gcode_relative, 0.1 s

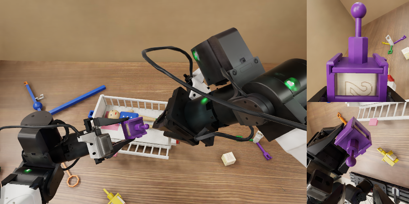R 236 2 318, 17 65 -74, -15 -73 -67, 26. L 273 89 240, 42 -90 -9, -76 -29 -58, 42. Camera 7 -5 703, 60 6 -80, 5 -100 -4

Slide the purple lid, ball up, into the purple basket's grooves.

T1 G91 G1 X0.0 Y0.0 Z0.0 A0.0 B0.0 C0.0 S25.8
T2 G91 G1 X7.7 Y11.4 Z-4.8 A-0.1 B2.3 C3.2 S30.4
